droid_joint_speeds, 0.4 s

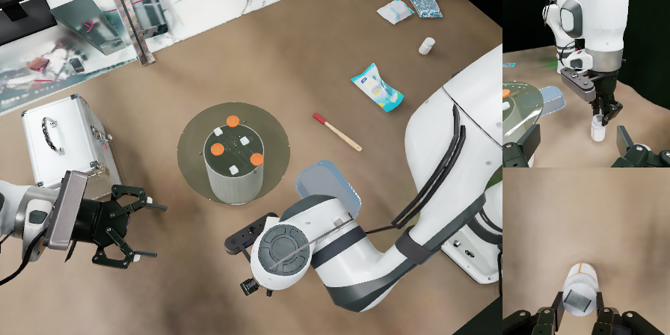R joints 32 23 42 -125 -24 140 88, 150 10 89, -1 1 -100, 2 -100 -1, 38. L joints -15 2 -6 -134 -65 95 137, 312 161 275, -53 -77 -36, -82 57 0, 84. Camera 115 84 880, 34 -21 -92, -50 -86 1

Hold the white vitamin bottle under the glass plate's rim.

[-0.11, -0.24, 0.11, 0.31, 0.33, -0.46, -0.29, 1.00, 0.00, 0.00, 0.00, 0.00, 0.00, 0.00, 0.00, 0.04]
